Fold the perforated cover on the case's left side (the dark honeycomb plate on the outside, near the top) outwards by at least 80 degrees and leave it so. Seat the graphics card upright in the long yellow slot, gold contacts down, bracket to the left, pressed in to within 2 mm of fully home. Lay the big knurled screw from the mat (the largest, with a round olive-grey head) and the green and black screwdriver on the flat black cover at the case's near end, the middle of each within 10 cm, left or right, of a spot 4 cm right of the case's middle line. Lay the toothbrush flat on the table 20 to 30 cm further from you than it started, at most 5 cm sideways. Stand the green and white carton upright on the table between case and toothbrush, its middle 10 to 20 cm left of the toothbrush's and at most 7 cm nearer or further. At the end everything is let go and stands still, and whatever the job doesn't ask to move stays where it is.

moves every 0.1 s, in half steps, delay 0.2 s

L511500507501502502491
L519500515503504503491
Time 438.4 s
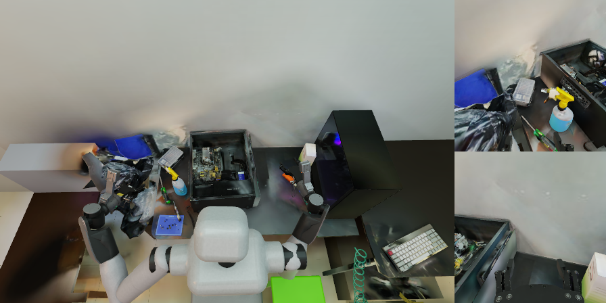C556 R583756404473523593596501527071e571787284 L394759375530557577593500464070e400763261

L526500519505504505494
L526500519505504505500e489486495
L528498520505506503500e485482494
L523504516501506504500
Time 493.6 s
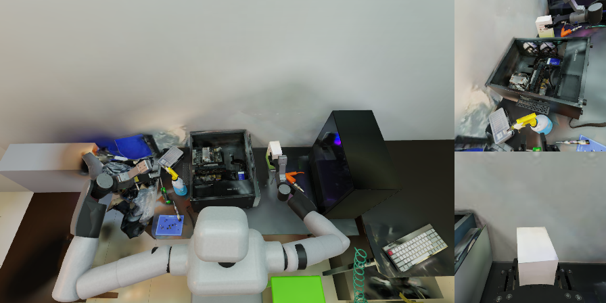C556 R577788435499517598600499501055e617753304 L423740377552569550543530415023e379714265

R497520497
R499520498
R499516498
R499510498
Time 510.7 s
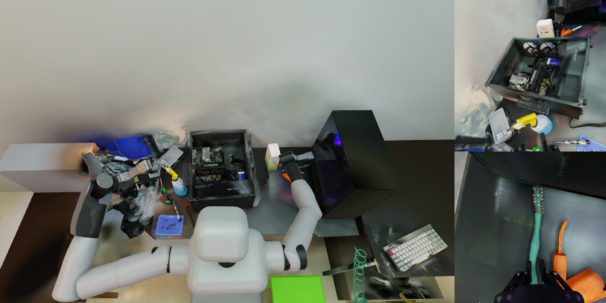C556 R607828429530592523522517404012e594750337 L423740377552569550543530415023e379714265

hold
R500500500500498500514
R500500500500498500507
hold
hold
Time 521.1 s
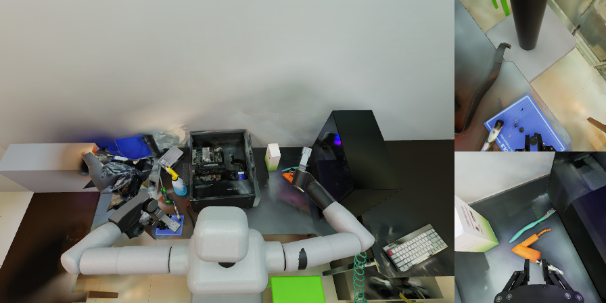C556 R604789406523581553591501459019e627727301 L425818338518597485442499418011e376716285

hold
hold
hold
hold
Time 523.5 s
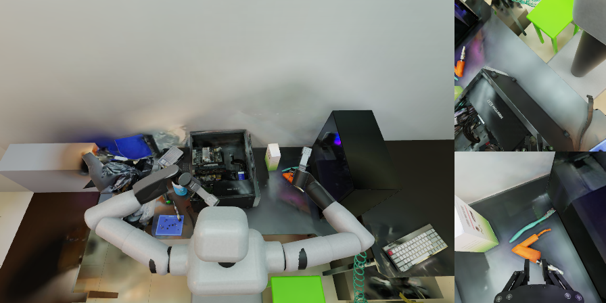C556 R604789406523581553591501459019e627727301 L486767361543590501439529426011e387712320

L511492528499490510500
L510494523498492508500
L510500523496488507500e526468526
L510506525494482509500e528462526
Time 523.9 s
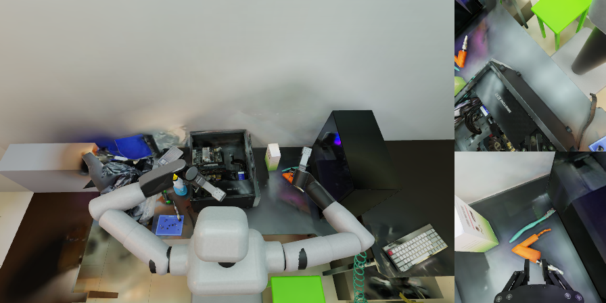C556 R604789406523581553591501459019e627727301 L489765367537593503442526423011e392706327

L506508531493478511500
L505504520494484507500
L506508518495484505500
L506514522492478506500e526478519
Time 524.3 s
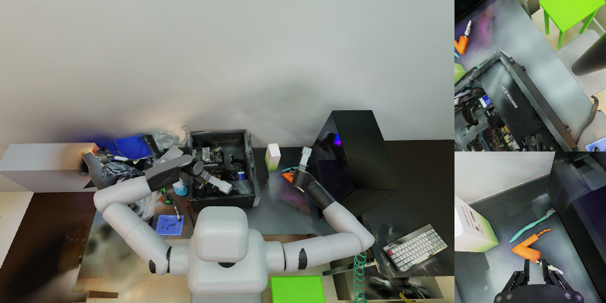C556 R604789406523581553591501459019e627727301 L490766371532595503451519415011e397702332

L508516523490478506500e528476520
L503516526492478506500
L504520524490474506500
L505522520490476506500
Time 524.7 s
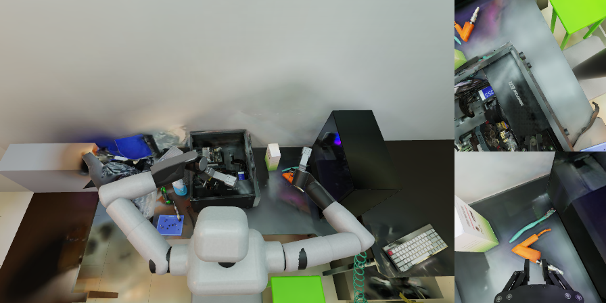C556 R604789406523581553591501459019e627727301 L492768376528596503464513408011e401699336

L504522516491478504500
L504522516491480502500
L505522514493482502500e519496513
L505520514493484502500e519494513
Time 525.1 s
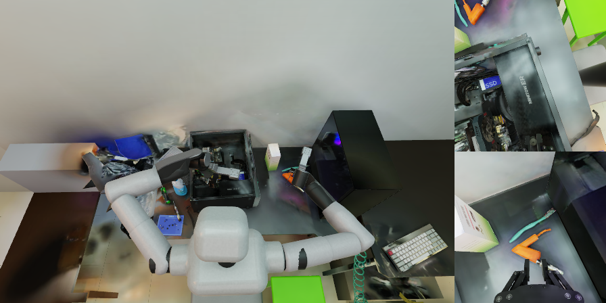C556 R604789406523581553591501459019e627727301 L492772379525597501480507402011e405700339

L499518510495488505500
L500518508497490503500
L499520502498492501500
L499518502496494501500
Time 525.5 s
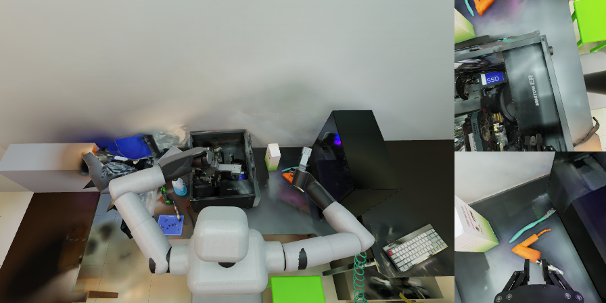C556 R604789406523581553591501459019e627727301 L493775381524597501488504401011e408700341

L501514502496494501500
L501514504498494501500
L501512502498494499500
L501510502e506490502
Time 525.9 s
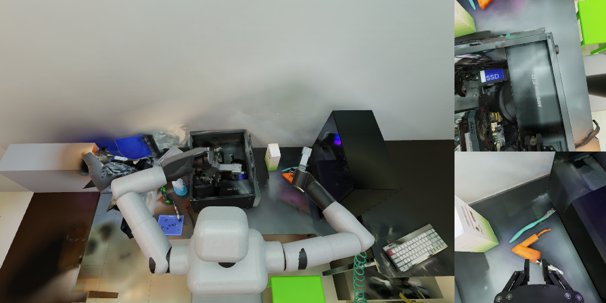C556 R604789406523581553591501459019e627727301 L493778382523597500492502400011e409701342

L501510502498496501500e508486502
L497510505497496503500
L499512504498496501500
L499512504498494501500
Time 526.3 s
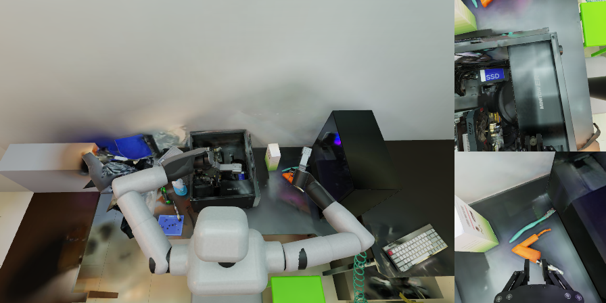C556 R604789406523581553591501459019e627727301 L494780383523597500495501400011e410701342

L500514500
L500510500498496499500
L500510500e504488501
L500510500e506486502
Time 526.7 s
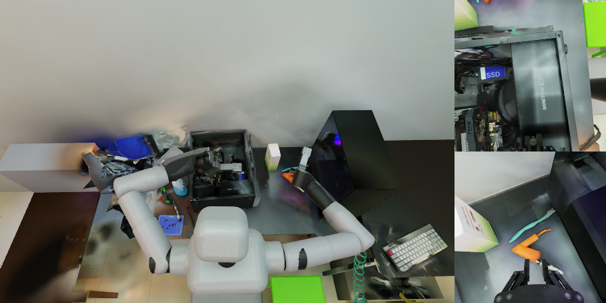C556 R604789406523581553591501459019e627727301 L494782383523597499498500400011e410701343

L495510503
L498506501
L498506501
L498506501
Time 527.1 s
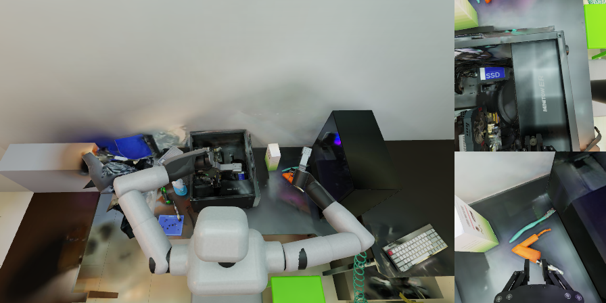C556 R604789406523581553591501459019e627727301 L494783383524597499498500400011e411701343

L496504499
L496504499
L496506499
L496506499
L496504499
L496504499
L496506499
L496506499
L496504499
L496504499
L496506499
L496506499
L496504499
L496504499
L496506499
L496506499
L496504499
L496504499
L496506499
L496506499
L496504499
L496504499
L496506499499500502516
L496506499499500502516
L498504499499500502512
hold
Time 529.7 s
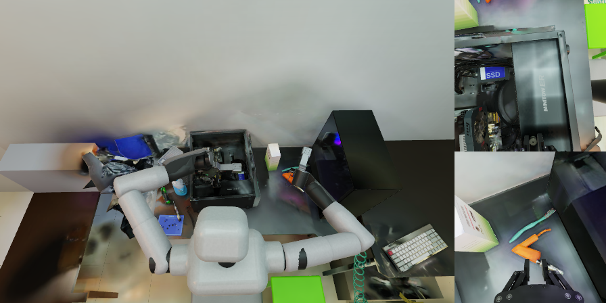C556 R604789406523581553591501459019e627727301 L494783383523597499498500400024e411700343

hold
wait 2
L481466487
L464432472
L443416464
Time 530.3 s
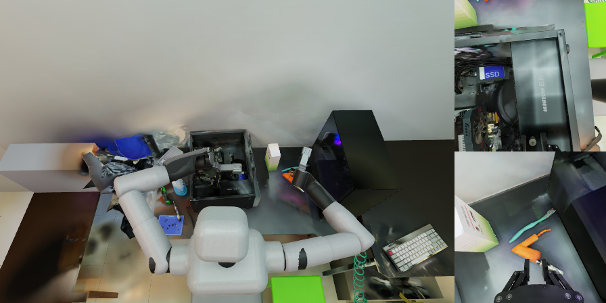C556 R604789406523581553591501459019e627727301 L492782382522597498498499400026e409699341

L427418462
L413426469501498498511
L410430474501498498511
L407432475502498501514e449464410
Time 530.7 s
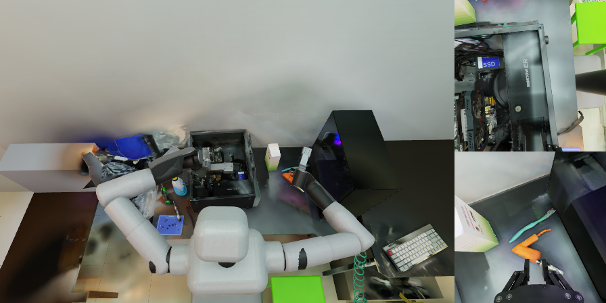C556 R604789406523581553591501459019e627727301 L479766374523597498498499400029e399691329

L407430475502500501509e456466408
L443456487502500501505
L482482499
hold
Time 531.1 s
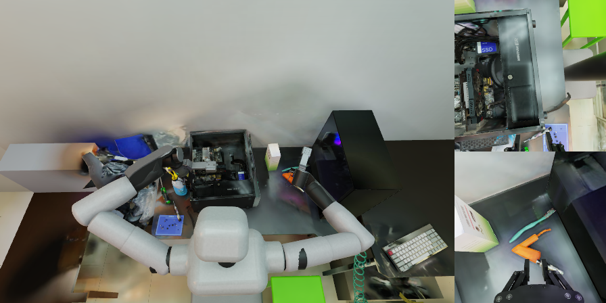C556 R604789406523581553591501459019e627727301 L462754371523597499499499400043e391687316

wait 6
L499502502e498504499
L498506508503504497500e496508499
L496510515505510495500e492512498
L490514522509512496500e490518497
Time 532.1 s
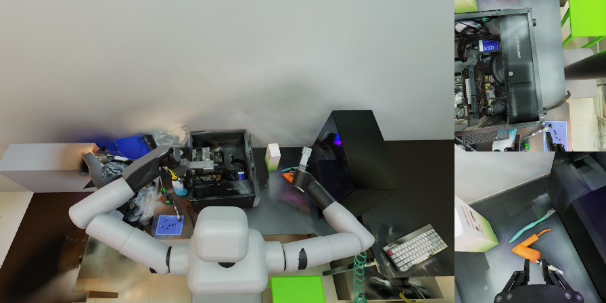C556 R604789406523581553591501459019e627727301 L462754371523597499497500400043e389687314

L486520527509514496500e488524497
L485524531512520495500e486528496
L481530532514522493500e485532494
L475534531514524493500e484536490
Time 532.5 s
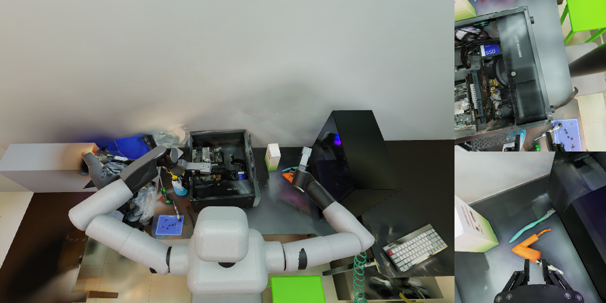C556 R604789406523581553591501459019e627727301 L460758375526597503484507402043e387691313

L470540527514526495500e482538489
L467546524514528495500e483538487
L460550516513530497500e484538483
L454554509513530499500e484538481
